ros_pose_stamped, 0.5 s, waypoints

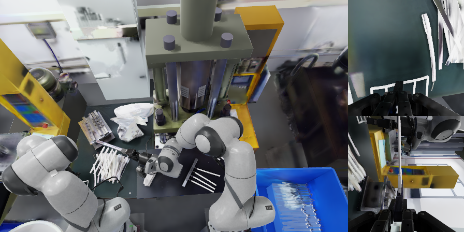R 396 258 192, 42 91 -2, 1 2 100, 16. L 282 565 55, -17 -20 -96, -5 -98 21, 2. Camera -101 -28 1327, 53 -1 -85, -6 -100 -2
right_pose: {position: {x: 0.3961, y: 0.2578, z: 0.1918}, orientation: {x: 0.153, y: 0.699, z: 0.682, w: 0.149}}
right_gripper: {position: 0.0160}
left_pose: {position: {x: 0.2821, y: 0.5646, z: 0.0549}, orientation: {x: 0.990, y: -0.037, z: -0.083, w: 0.105}}
left_gripper: {position: 0.0021}

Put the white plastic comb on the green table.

right_pose: {position: {x: 0.3990, y: 0.2592, z: 0.1918}, orientation: {x: 0.154, y: 0.698, z: 0.683, w: 0.151}}
right_gripper: {position: 0.0000}
left_pose: {position: {x: 0.2730, y: 0.5702, z: 0.0329}, orientation: {x: 0.991, y: -0.034, z: -0.075, w: 0.110}}
left_gripper: {position: 0.0223}
